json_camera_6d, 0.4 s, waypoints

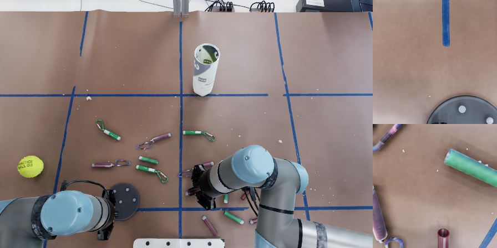R 22 210 748, -40 42 81, 26 90 -34, 12. L -219 270 720, -1 36 93, 0 -93 36, 7. Camera 795, 1 -35 -94
{"right": {"position": [0.022, 0.210, 0.748], "rotation": [0.877, -0.074, 0.475, 0.260, 0.905, -0.338], "gripper": 0.012}, "left": {"position": [-0.219, 0.270, 0.720], "rotation": [-1.000, -0.007, -0.004, 0.005, -0.933, 0.359], "gripper": 0.007}}

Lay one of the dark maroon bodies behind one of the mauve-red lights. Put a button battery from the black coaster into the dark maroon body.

{"right": {"position": [0.022, 0.200, 0.725], "rotation": [0.875, -0.073, 0.479, 0.259, 0.905, -0.336], "gripper": 0.000}, "left": {"position": [-0.219, 0.261, 0.697], "rotation": [-1.000, -0.006, -0.004, 0.004, -0.933, 0.359], "gripper": 0.000}}
